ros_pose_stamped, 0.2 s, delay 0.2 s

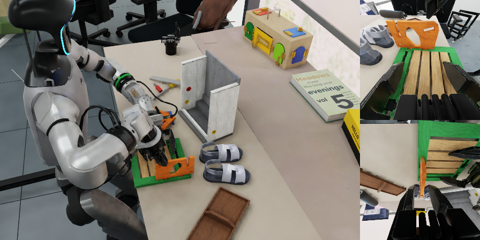R 241 -163 94, 34 1 -94, -3 100 -1, 28. L 243 -86 29, 12 -92 -38, -99 -14 0, 79. Camera 159 -756 767, 16 73 -67, 98 -21 0
right_pose: {position: {x: 0.2413, y: -0.1633, z: 0.0943}, orientation: {x: -0.016, y: 0.985, z: 0.000, w: 0.174}}
right_gripper: {position: 0.0277}
left_pose: {position: {x: 0.2428, y: -0.0857, z: 0.0288}, orientation: {x: 0.626, y: -0.546, z: 0.419, w: 0.366}}
left_gripper: {position: 0.0788}

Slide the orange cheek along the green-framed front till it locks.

right_pose: {position: {x: 0.2405, y: -0.2098, z: 0.1044}, orientation: {x: -0.016, y: 0.986, z: 0.004, w: 0.167}}
right_gripper: {position: 0.0282}
left_pose: {position: {x: 0.2264, y: -0.1335, z: 0.0301}, orientation: {x: 0.594, y: -0.569, z: 0.408, w: 0.396}}
left_gripper: {position: 0.0798}
